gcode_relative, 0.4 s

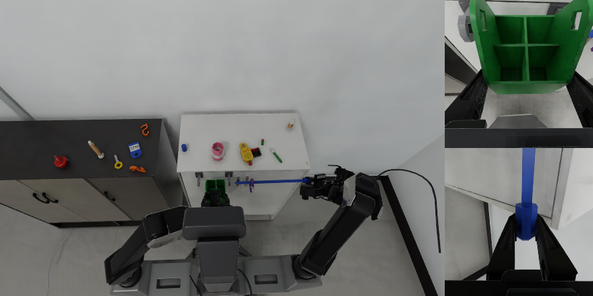R 327 -403 -16, 65 30 -69, 73 0 69, 22. L 264 0 -4, 86 -4 -52, -3 -100 3, 80. Camera -81 -7 958, 52 -3 -86, -4 -100 1

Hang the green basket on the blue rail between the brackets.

T1 G91 G1 X0.0 Y0.0 Z0.0 A0.0 B0.0 C0.0 S0.0
T2 G91 G1 X12.1 Y-2.2 Z-10.7 A0.3 B0.2 C0.0 S38.8
